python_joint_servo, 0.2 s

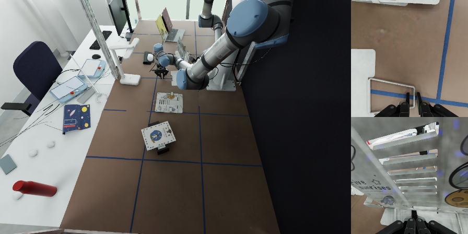R joints 1 -62 87 -41 48 69, 314 -11 18, 68 36 -64, 25 -93 -27, 0. L joints -35 -153 -53 -105 -115 -162, 544 -5 15, -2 0 -100, 99 11 -2, 18. Camera 375 1096 1008, 2 -55 -84, -100 -3 0
right.servo_j([0.010, -1.083, 1.522, -0.714, 0.831, 1.208])
right.gripper.move(0.000)
left.servo_j([-0.604, -2.679, -0.932, -1.824, -2.004, -2.829])
left.gripper.move(0.018)

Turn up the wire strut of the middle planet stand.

right.servo_j([0.009, -1.085, 1.522, -0.718, 0.831, 1.208])
left.servo_j([-0.602, -2.683, -0.919, -1.835, -2.002, -2.831])
